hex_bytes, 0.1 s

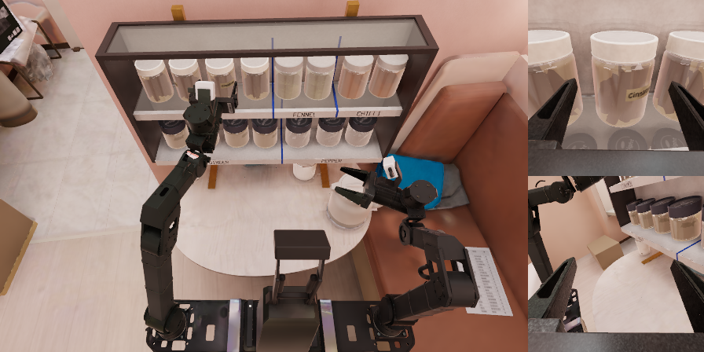R 189 696 460, -92 -8 39, 34 37 87, 99. L -144 563 693, 10 -13 99, 100 0 -10, 98. Camera 1320, -2 82 57, 100 3 0

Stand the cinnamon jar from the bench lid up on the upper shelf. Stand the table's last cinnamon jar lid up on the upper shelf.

8008008008008008000008058007D6800800800000
